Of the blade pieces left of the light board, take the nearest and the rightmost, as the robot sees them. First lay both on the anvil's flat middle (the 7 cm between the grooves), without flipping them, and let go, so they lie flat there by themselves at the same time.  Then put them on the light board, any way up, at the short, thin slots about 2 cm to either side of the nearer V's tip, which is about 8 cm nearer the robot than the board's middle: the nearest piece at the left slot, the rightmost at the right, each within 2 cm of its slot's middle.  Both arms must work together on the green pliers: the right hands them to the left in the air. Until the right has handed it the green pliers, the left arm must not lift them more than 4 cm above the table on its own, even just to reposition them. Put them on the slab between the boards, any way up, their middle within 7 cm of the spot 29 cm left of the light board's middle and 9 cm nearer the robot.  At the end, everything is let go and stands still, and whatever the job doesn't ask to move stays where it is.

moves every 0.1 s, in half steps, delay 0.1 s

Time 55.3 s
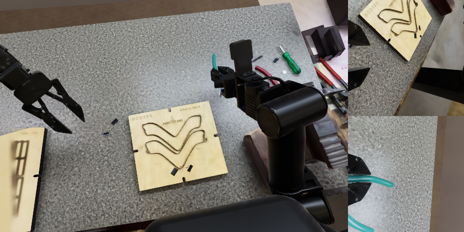C571 R534674347476571567594501533013e576651239 L434656293552571452432500427039e395590249

R469474449501454496490e621464527 Le503482508
R471482449503452494490 L517496510
R456490441502448498490 L539492522
R456494441502448498490 L572490535
R458496441501448496490 L591490543
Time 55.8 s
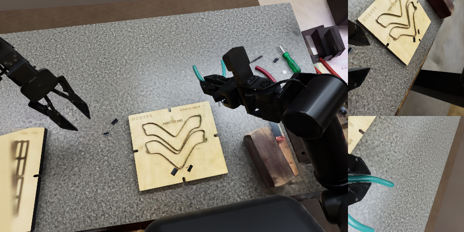C571 R523668333450570551572501570013e602641246 L440656296553571453433500426039e398588252

R458494441501448496490 L604488547
R460492444503448496490e557430538 L608486550
R460494444503448496490e541438538 L612486550
R459496446501450496490 L612486552
R456494443500450498490 L613492544
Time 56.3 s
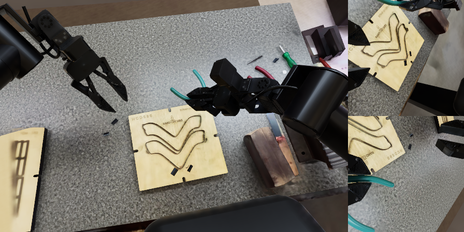C571 R510666316432570522531500595013e617626254 L466653309552570452433500426039e409586264

R454492443500448498490 L616496539
R457494445500452498490 L612504524
R457492447502454500490 L607512515
R465494459502466500490 L580514505e542520518
R476498472500476498490 L558510502e529518512
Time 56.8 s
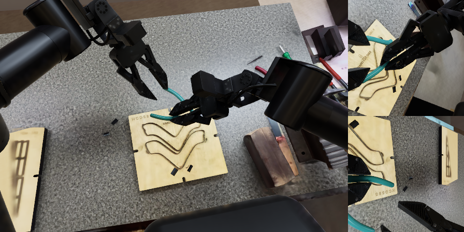C571 R499664301430570491488500599013e615620263 L493653317552571453432500426039e424587274

R488498486500488498490 L530506500
R496498497 L510504499
hold
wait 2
L510512489
L521524481
